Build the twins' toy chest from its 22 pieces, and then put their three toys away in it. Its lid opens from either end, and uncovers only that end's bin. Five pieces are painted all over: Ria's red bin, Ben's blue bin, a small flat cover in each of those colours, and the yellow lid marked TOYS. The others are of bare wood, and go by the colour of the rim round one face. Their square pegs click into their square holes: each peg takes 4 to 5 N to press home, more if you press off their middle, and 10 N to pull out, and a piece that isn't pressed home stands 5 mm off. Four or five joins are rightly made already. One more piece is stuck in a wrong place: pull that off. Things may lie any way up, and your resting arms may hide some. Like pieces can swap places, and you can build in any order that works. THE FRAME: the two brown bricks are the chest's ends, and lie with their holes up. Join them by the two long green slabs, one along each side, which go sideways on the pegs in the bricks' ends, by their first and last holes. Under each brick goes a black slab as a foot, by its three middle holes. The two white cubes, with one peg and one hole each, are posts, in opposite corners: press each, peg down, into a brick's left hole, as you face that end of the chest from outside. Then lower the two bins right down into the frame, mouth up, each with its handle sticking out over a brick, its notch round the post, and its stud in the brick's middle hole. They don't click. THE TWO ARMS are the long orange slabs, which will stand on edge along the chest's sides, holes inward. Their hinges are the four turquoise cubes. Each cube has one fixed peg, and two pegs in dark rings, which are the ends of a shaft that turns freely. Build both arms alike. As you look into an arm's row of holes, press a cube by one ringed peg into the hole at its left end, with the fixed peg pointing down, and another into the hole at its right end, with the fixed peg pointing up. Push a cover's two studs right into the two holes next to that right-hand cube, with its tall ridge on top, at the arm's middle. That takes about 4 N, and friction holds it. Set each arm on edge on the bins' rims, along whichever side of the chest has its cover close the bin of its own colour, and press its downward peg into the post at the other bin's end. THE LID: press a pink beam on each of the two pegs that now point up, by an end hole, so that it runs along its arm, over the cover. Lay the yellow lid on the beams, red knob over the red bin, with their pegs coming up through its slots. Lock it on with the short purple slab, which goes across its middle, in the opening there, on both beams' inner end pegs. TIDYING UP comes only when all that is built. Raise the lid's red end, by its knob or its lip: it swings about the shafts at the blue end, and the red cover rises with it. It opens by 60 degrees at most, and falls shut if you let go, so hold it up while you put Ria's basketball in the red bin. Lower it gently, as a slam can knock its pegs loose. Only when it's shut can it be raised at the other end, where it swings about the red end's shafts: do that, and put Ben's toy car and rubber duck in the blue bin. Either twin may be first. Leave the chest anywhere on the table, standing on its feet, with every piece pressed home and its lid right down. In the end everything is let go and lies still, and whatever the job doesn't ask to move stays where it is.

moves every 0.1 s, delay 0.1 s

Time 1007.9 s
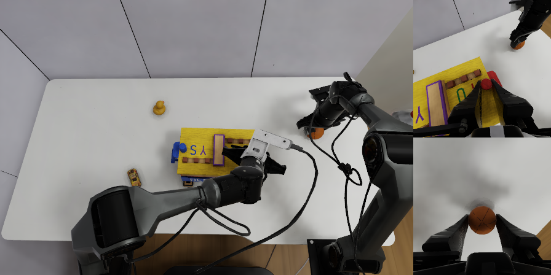C567 R584707343497600500597503524059 L528678319521577561594502466021

R500503497499500500460 L498500503500499500480
R500503497499500500460 L499500503500499499480
R500503497 L499500503
R500503497 L498500503
R500503497 L498500503
R500503497 L498500503
R500503497 L498500503
R500502498 L498500503
R500502498 L499500503
R500502498
R500502498
R500502498
R500502498
R500502498 L498498500500500498490
R500502498 L497496499500501497490
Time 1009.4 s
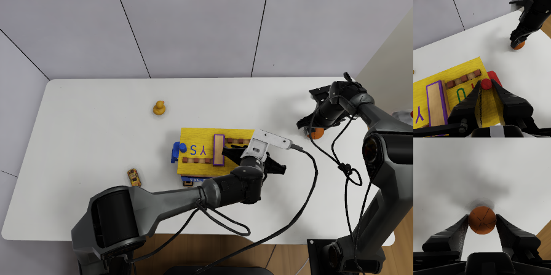C567 R584707343497600500597502524059 L528678319521577561594502466021

R500502498 L495489500499501494490
R500502498 L493483502499500491490
R500502498 L490475503499500486490
R500502498 L486469503498500482490
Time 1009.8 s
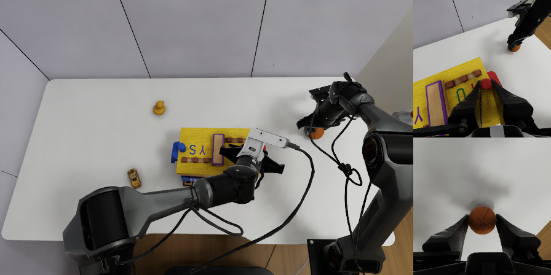C567 R584707343497600500597502524059 L527674319527575560593495465021

R500502498 L482465502498500478490
R500502498 L479463501498500477490
R500502498 L475465501497500476490
R500502498 L473467501497500477490
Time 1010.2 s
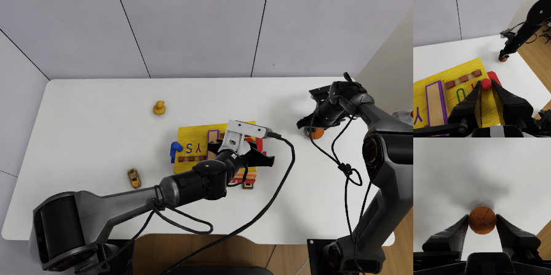C567 R584707343497600500597502524059 L522662319545566560589472464021

R500502498 L471470501497500477490
R500502498 L469473501497500477490
R500502498 L468475501497501477490
R500502498 L467477501498501477490
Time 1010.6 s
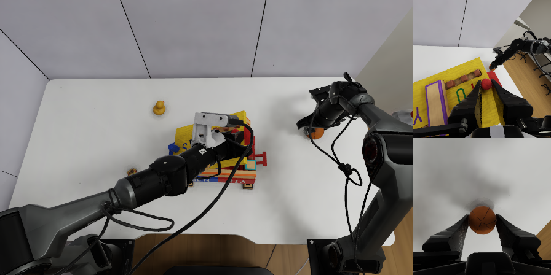C567 R584707343497600500597502524059 L512650320562552559577447466021

R500502498 L471483500499501481490
R500502498 L476488500500501485490
R500502498 L481493500501500490490
R500502498 L488497498500500493490
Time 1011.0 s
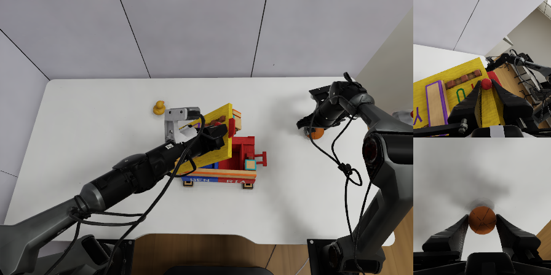C567 R584707343497600500597502524059 L503643321572538558563430467021

R500502498 L491500498500501495490
R500502498 L492501498500501497490
R500502498 L492501498500501496490
R500502498 L493501498500501497490
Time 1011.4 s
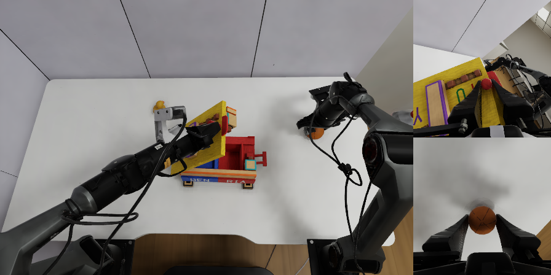C567 R584707343497600500597502524059 L499641321574532558558425468021

R500502498 L493501498500501497490
R500502498 L493501498500501497490
R500502498 L496502497
R500502498 L498503497
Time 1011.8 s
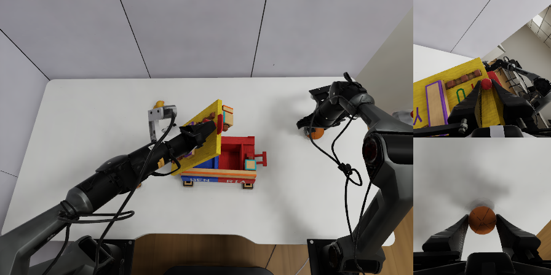C567 R584707343497600500597502524059 L497640322576528558553422468021

R500502498 L500504498
R500502498 L500504498
R500502498 L500504497
R500502498 L500504497
R500502498 L500504498
R500502498 L500504498
R500502498 L500504498
R500502498 L500504498
R500502498 L500504497
R500502498 L500504497
R500502498 L500504498
R500502498 L500504498
R500502498 L500504497
R500502498 L500504497
R500502498 L500504498
R500502498 L500504498
R500502498 L500504498
R500502498 L500504498
R500502498 L500504498
R500502498 L500504498
R500502498 L500504498
R500502498 L500504498
R500502498 L500504498
R498487498500502500490 L500504498
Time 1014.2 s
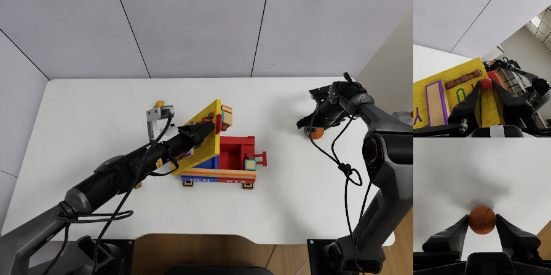C567 R584707343497600500597502524059 L496640321576527558553421468021

R495473497500504501490 L500504499
R486470497500512503490 L500504499
R477468498501518504490 L500504499
R470471501502522505490 L500504499
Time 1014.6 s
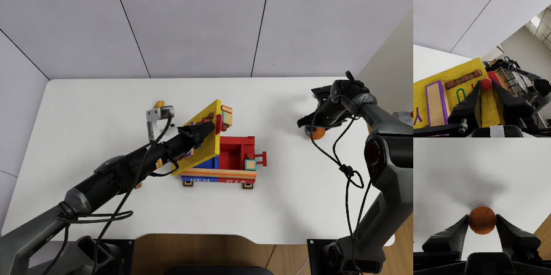C567 R583703342497600499599503516059 L496640321577527558553421468021

R467472502502524506490 L500504499
R467473501502524506490 L500504499
R467473500502524506490 L500504499
R466473500502524506490 L500504499
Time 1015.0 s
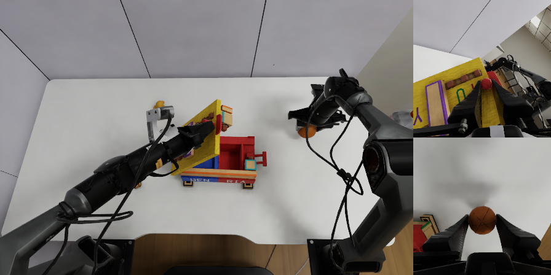C567 R573698341492600501599508490059 L496640321577527558553421468021

R466474498501524507490 L500504500
R467475496500524507490 L500504500
R467475494499524508490 L500504500
R467475493499524508490 L500503500
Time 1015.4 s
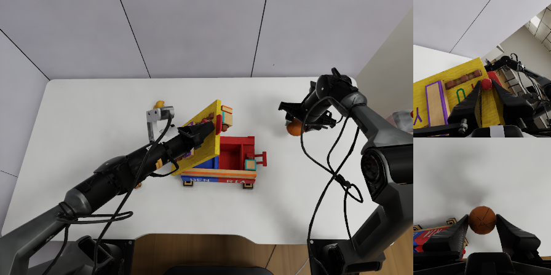C567 R562693340487599504592513463059 L496640321577527558553421468021

R467475491498524508490 L500503500
R467475490498524508490 L500504500
R468475489497523508490 L500504500
R468476487496523508490 L500503500
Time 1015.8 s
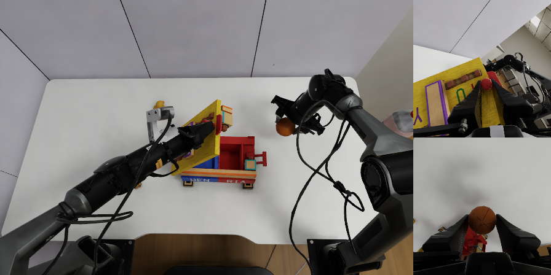C567 R552687338482598506577518439059 L496640321577527558553421468021

R469476486495523508490 L500504500
R469477484494523508490 L500504500
R470478482494523508490 L500504500
R470479480493522508490 L500504500
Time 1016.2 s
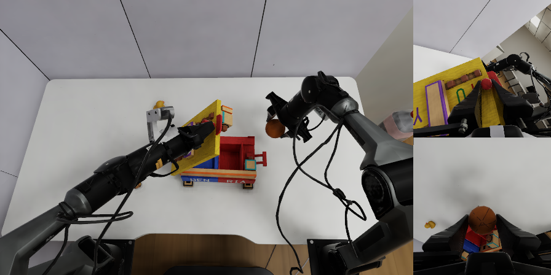C567 R542682334477597506557519420059 L496640321577527558553421467021

R471480479492522508490 L500504500
R472481478491522507490 L500503500
R473482477490521507490 L500503500
R474483476489521506490 L500504500
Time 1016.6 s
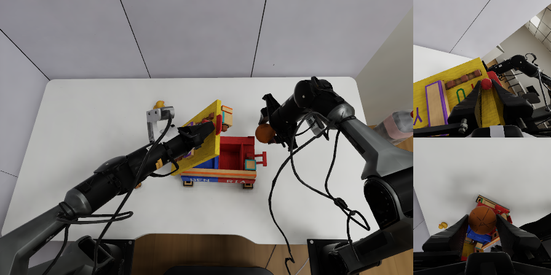C567 R533679329472596504533514406059 L496640321577527558553422467021

R474484474489521506490 L500504500
R475486473488520505490 L500503500
R477487474488519504490 L500503500
R483489479491513503490 L500503500
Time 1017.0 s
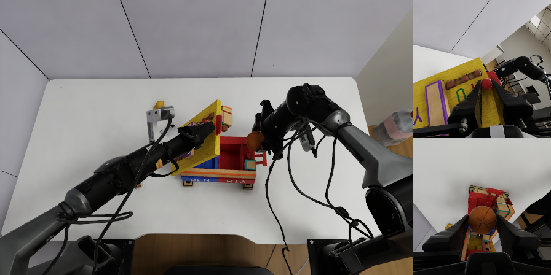C567 R526676322468595500508503400059 L496640321577527558553422467021

R484492485494508503490 L500504500
R485495491497504502490 L500503500
R484496494498502502490 L499503500
R485497496 L499503500
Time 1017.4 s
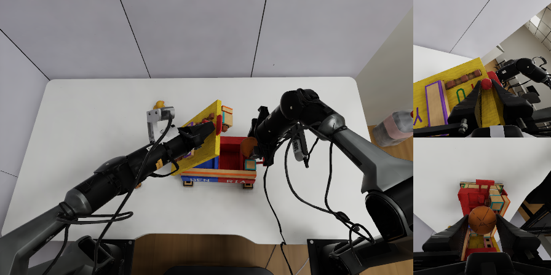C567 R522676318467594496498496400059 L497640321577527558553422467021

R486498497 L499503501
R487498498499501502490 L499503501
R487498499 L499503501
R487498499 L499503501
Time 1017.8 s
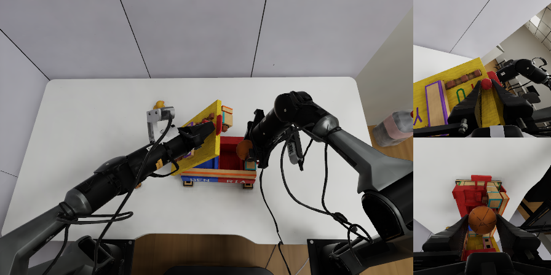C567 R519677316468594495497493400059 L497640321577527558553422467021

R489496500500501502490 L499503501
R492495501 L499503501
R494494501 L499503501
R494493501 L499503501
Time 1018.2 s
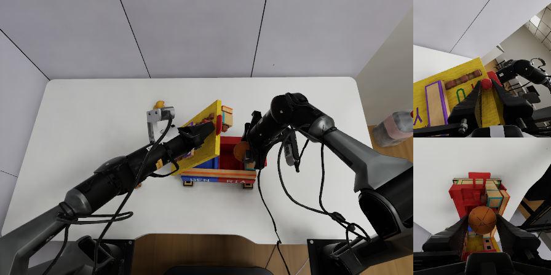C567 R517679316468594494495492400059 L497640321577527558553422467021

R494493501 L499503501
R494493501 L499503501
R494493501 L499503500
R494493501 L499503501
R495493502 L499503501
R497494502 L499503500
R498496501 L499503501
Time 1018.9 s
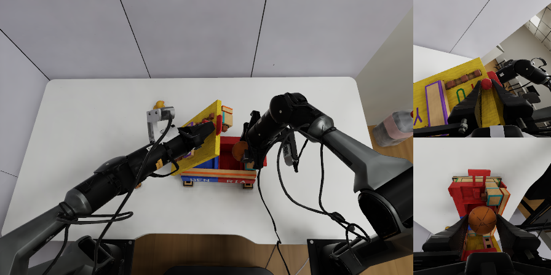C567 R516678316467594494495492400059 L497640321577527558553422467021

R499497501 L499503501
R499497501 L499503501
R499497501 L499503501
R499497501 L499502501
R499497501 L499503500
R500497501 L499503500
R500498500 L499502501
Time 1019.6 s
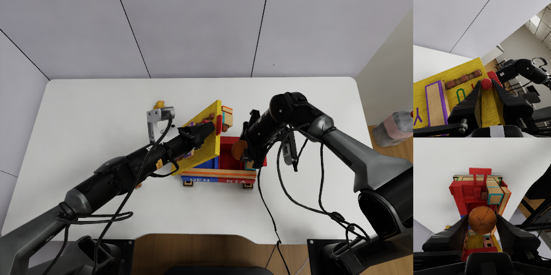C567 R516677316466594495495493400059 L497640321577527558553422467021

L499502501
L499503501
R494507501 L499502501
R488515503500500499490 L499503501
R484522503500499498490 L499503501
R482526505500500497490 L499502501
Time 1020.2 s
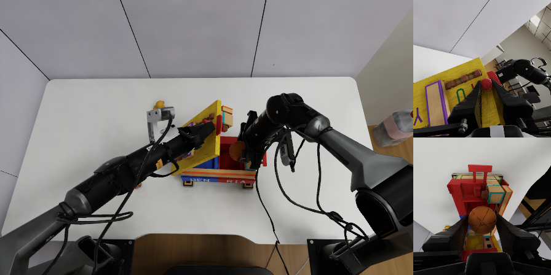C567 R513679316466594494496492400059 L497640321577527558553422467021

R485526504 L499502501
R490525504500501498490 L499503501
R495519503 L499503501
R500518501 L499502501
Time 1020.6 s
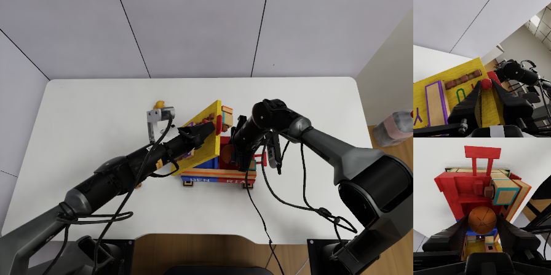C567 R508687317468594494495492400059 L497640321577527558553422467021

R502517499500501498490 L499503501
R503517497 L499503501
R503516496499501498490 L499502501
R503515496 L499502501
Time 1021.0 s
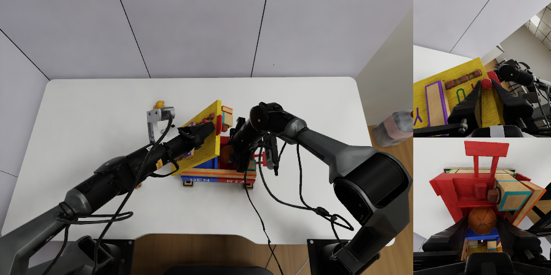C567 R508691318468595495494493400059 L497640321577527558553422467021

R503514497 L499503501
R503514496498501498490 L499503501
R503513496 L499503501
R502510496 L499503501
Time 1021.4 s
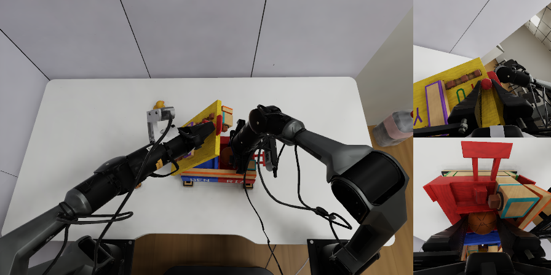C567 R508694318469595495493493401059 L497640321577527558553422467021

R502508496 L499503501
R502506496 L499502501
R503506497 L499502501
R503506497 L499503501
R503506497 L499503501
R503505497 L499502501
R503505497 L499502501
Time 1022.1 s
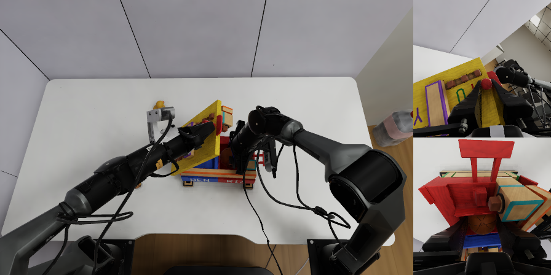C567 R508695317469595495493492401059 L497640321577527558553422467021

R502504497 L499503501
R502504497 L499503501
R502504498 L499503501
R502503498 L499502501
R502503498 L499503501
R502503498 L499503501
R502503498 L499502501
R502503498 L499502501
R502503498 L499502501
R502503498 L499503501
R501502499 L499503501
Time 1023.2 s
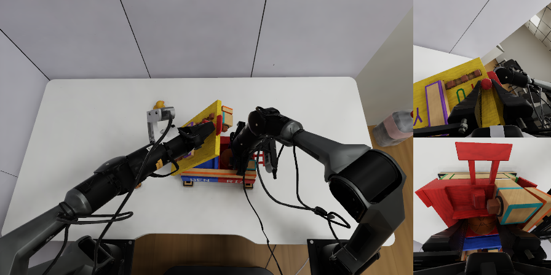C567 R508696317470595494493492401059 L497640321577527558553422467021

L499502501
L499503501
L499503501
R500500500500500500514 L499502501
R500500500500500500507 L499502501
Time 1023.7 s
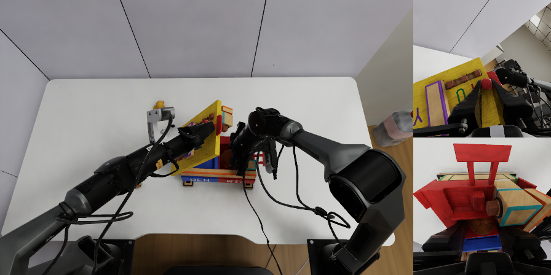C567 R508696317470595494492491401059 L497640321577527558553422467021

R500500500500500500505 L499503501
L499503501
L499502501
L499502501
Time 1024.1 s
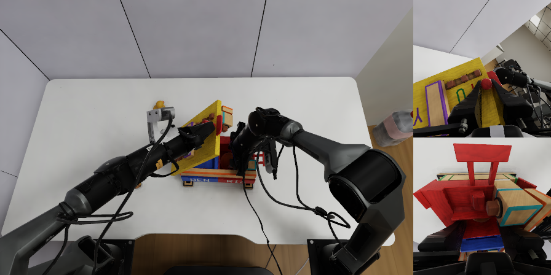C567 R508696317470595494492491401066 L497640321577527558553422467021

L499503501
R501484502501498501500 L499502501
R502468503501497501500 L499502501
R513451503502497501500 L499503501
R526441501502497501500 L499502501
R544445502505496499500 L499503501
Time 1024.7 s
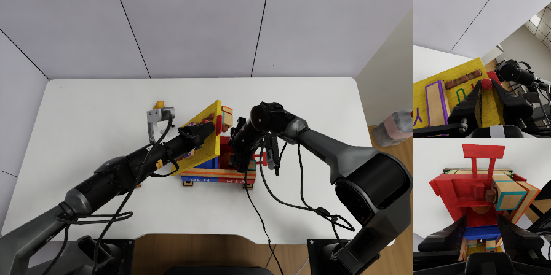C567 R509687317468595494494492400066 L497640321577527558553422467021

R555452504507495498500 L499502501
R554464504509494497500 L499502501
R551474501509494496500 L499503501
R548480499509494496500 L499503501
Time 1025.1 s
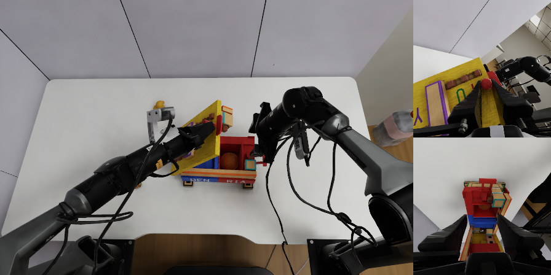C567 R524672320467595502496500400066 L497640321577527558553422467021

R533487497506496496500 L499502501
R534488497507495496500 L499502501
R538489496509495494500 L499503501
R545487496511494494500 L499502501
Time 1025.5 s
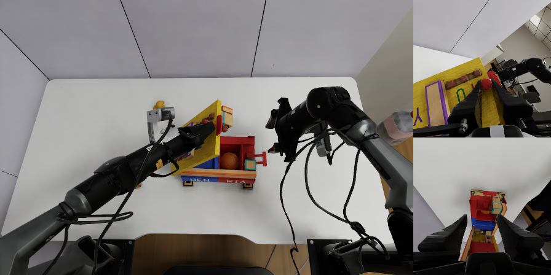C567 R535668320470595509500509400066 L497640321577527558553422467021

R533490498508495495500 L499503501
R533490497508495494500 L499502501
R537490494509495492500 L499502501
R545489492511494491500 L499503501
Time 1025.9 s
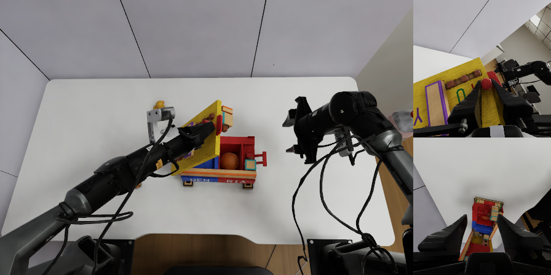C567 R546665320473595516505518402066 L497640321577527558553422467021

R534491495509495493500 L499503501
R533491494509495492500 L499502501
R536491492510495490500 L499502501
R543489489511494488500 L499503501
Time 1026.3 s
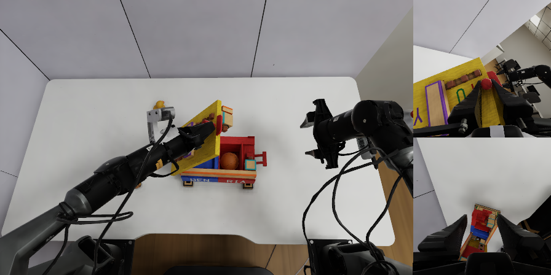C567 R558663317478595524511526404066 L497640321577527558553422467021

R533492492509495491500 L499503501
R532492490508495490500 L499502501
R535492487508495488500 L499502501
R540491484509495486500 L499502501
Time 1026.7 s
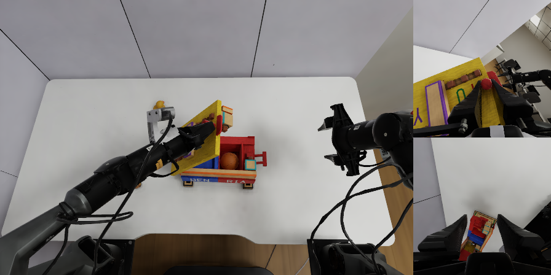C567 R568661314485594531518534408066 L497640321577527558553422467021

R541492481509494484500 L499502501
R537493480508494484500 L499503501
R533494482507495485500 L499502501
R527494486505496487500 L499502501
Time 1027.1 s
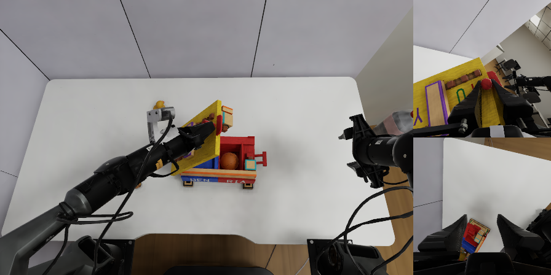C567 R580660308497592539527539412066 L497640321577527558553422467021

R522495488504496489500 L499502501
R518495490503497490500 L499502501
R515496491503497491500 L499503501
R513496492503498492500 L499503501
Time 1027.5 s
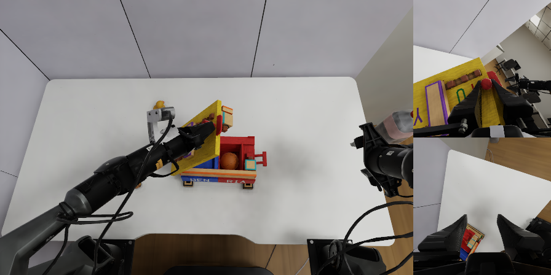C567 R587659304504590542533539414066 L497640321577527558553422467021

R513496493502498493500 L499502501
R512496494502498493500 L499502501
R511496494502498493500 L499502501
R511497494502498493500 L499503501
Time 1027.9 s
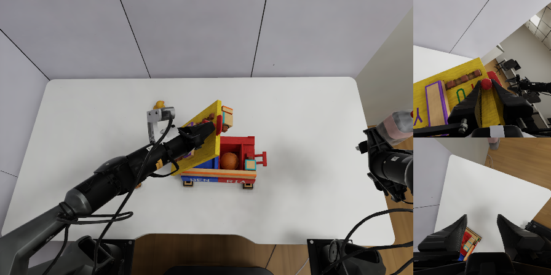C567 R589659301508590544536538415066 L497640321577527558553422467021

R509497496502499495500 L499503501
R507497498502499496500 L499502501
R505496500501499497500 L499503501
R504496501501499497500 L499502501
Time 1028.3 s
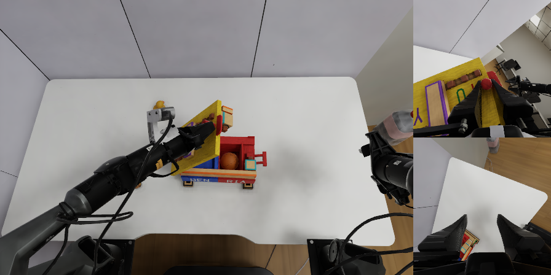C567 R591659300510589545538538416066 L497640321577527558553422467021

R504496501501499497500 L499503501
R504496501 L499502501
R504496501 L499502501
R504496501 L499502501
R504496501 L499503501
R504496501 L499503501
R504496501 L499502501
R504496501 L499502501
R503496501 L499502501
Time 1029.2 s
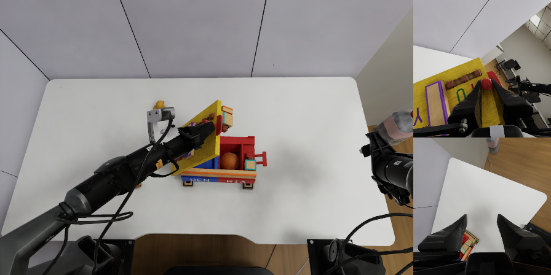C567 R591659300510589544538538416066 L497640321577527558553422467021

R502496501 L499502501
R501497501 L499502501
R501497501 L499502501
R501497501 L499502501
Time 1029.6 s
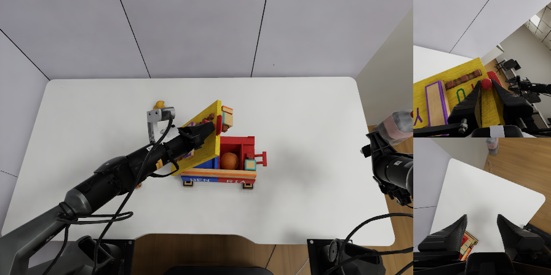C567 R592659300511589544539537416066 L497640321577527558553422467021

R501497501 L499502501
R501497501 L499503501
R500497501 L499503501
R500497501 L499502501
R501497501 L499502501
R501497501 L499502501
R500497501 L499503501
R500497501 L499502501
R501497501 L499503501
R501497501 L506505500499499504490
R501497501 L513508500500499508490
R500497501 L522513500501499514490
R500497501 L528517500501499518490
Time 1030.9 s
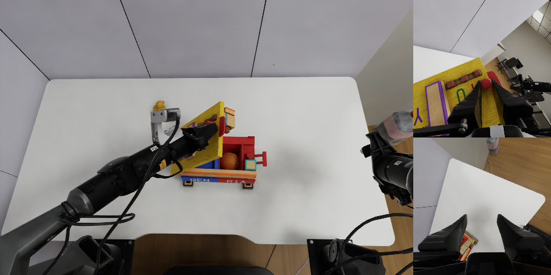C567 R592659300511589544540537416066 L499641320575531558557425466021

R500497501 L532523499501499522490
R501497501 L534528499501499525490
R501497501 L533532498501498526490
R501497501 L531533500502497525490
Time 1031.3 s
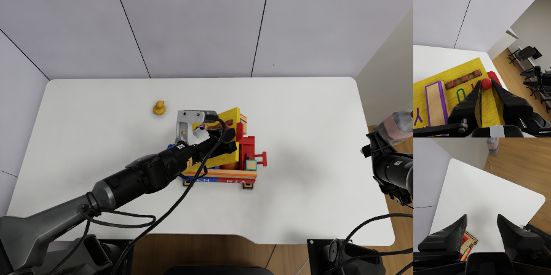C567 R592659300511589544540537416066 L510648320567548557572441464021

R500497501 L518523502502496516490
R500498501 L515522503501497515490
R500497501 L514522503500497514490
R501497501 L514522503500497514490
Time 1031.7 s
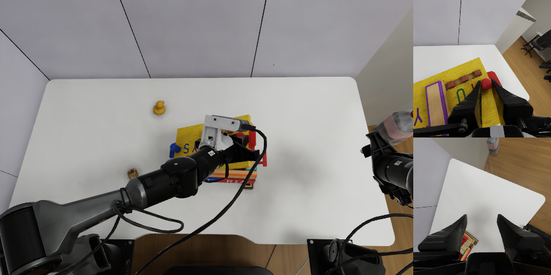C567 R592659300511589545540537416066 L518656319555559559583459463021

R501498501 L511519504500497512490
R501498501 L507516505500497510490
R500498501 L505513505499497508490
R500498501 L504511505499497506490
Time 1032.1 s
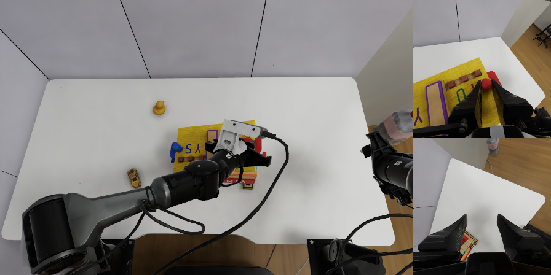C567 R592659300511589545540537416066 L522662318546566559588472462021

R500498501 L503508505499497504490
R501498501 L503506505499497504490
R501498501 L503506505499497504490
R500498501 L503507505499497504490
